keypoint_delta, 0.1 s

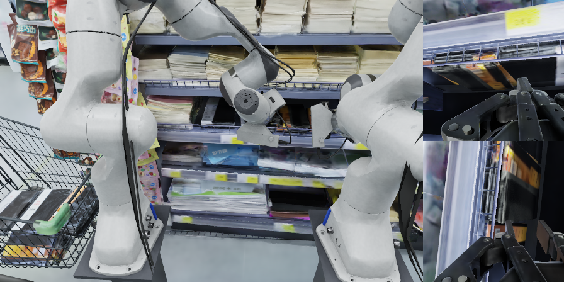R 360 626 966, -22 51 83, -3 -86 52, 33. L 179 614 956, 30 64 70, -92 1 39, 0. Camera 700, -3 59 81, 100 5 0

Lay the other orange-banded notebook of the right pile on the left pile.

R502500499500501500500493504 L500500500504500498496500502
